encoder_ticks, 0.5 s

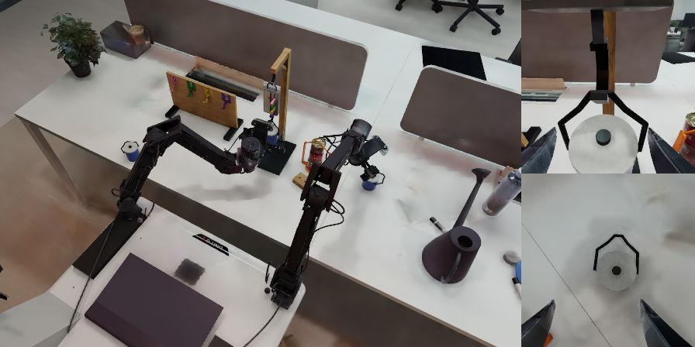R joints 1 121 105 -48 15 33, 519 -344 106, 40 -26 -88, -58 -81 -3, 81. L joints -49 120 71 46 -54 -2, 456 -3 174, 99 9 -8, 9 -100 -2, 84. Camera -399 -448 1189, 53 30 -80, 49 -87 0
2061,3425,3247,1505,2215,2428,81,1495,3418,2851,2574,1428,2030,84

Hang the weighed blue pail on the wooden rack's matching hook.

2027,3519,3411,1348,2187,2454,82,1495,3418,2851,2574,1428,2030,84
